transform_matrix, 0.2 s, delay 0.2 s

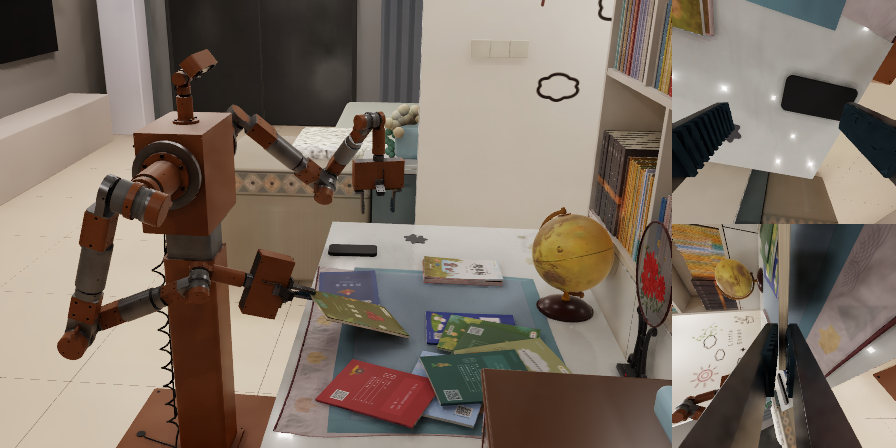R 334 -134 105, 83 42 -36, -33 -15 -93, 6. L 468 411 153, 1 0 -100, -97 -26 -1, 88. Base. Head 0 52. Camera 602 -1717 877, -12 93 -34, 99 12 0
right matrix: 0.448 -0.328 0.832 0.334 -0.894 -0.155 0.420 -0.134 -0.009 -0.932 -0.363 0.105; gripper: 0.006
left matrix: 0.260 -0.966 0.006 0.468 -0.966 -0.260 -0.001 0.411 0.003 -0.005 -1.000 0.153; gripper: 0.088
base: 0.000 0.000 0.000
head: 0.000 0.908

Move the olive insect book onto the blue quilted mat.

right matrix: 0.448 -0.329 0.831 0.331 -0.894 -0.154 0.420 -0.135 -0.010 -0.931 -0.364 0.088; gripper: 0.000
left matrix: 0.261 -0.965 0.006 0.468 -0.965 -0.261 -0.002 0.411 0.004 -0.005 -1.000 0.153
head: 0.000 0.905
